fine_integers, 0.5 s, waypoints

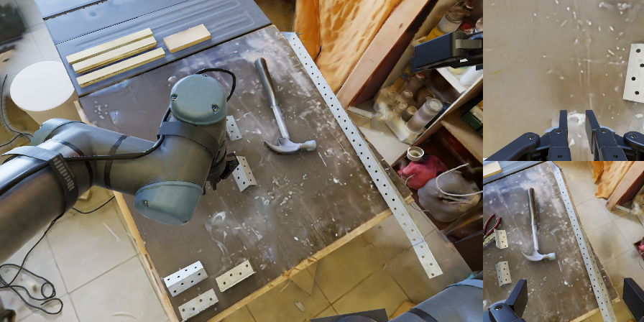R 369 -347 439, 49 -1 -87, -2 -100 -1, 87. L 362 -15 100, 0 0 -100, 33 -94 0, 19. Camera 91 -13 779, 43 -11 -90, -13 -99 6
36894,-34680,43903,-30379,365,-7979,8743,36236,-1477,9993,30945,5315,-53,1916

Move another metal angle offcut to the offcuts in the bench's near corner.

36894,-34680,43906,-30379,364,-7980,8756,53888,-8182,9568,31231,3803,-148,1803
